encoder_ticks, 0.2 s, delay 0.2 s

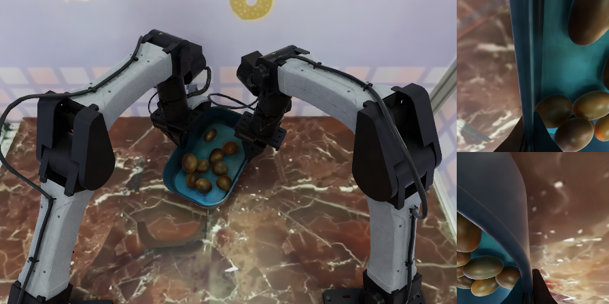R joints 29 118 99 -73 -19 55, 313 -78 89, -19 26 -95, -47 -87 -14, 3. L joints -30 137 128 -90 8 2, 361 77 81, -19 -5 -98, -51 -85 14, 3. Camera -81 -6 709, 55 -3 -83, -4 -100 1
2373,3396,3170,1220,1835,2679,3,1708,3606,3504,1029,2137,2072,3

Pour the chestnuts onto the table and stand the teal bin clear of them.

2320,3232,3082,1292,2057,2539,0,1617,3462,3332,1350,2094,1918,0
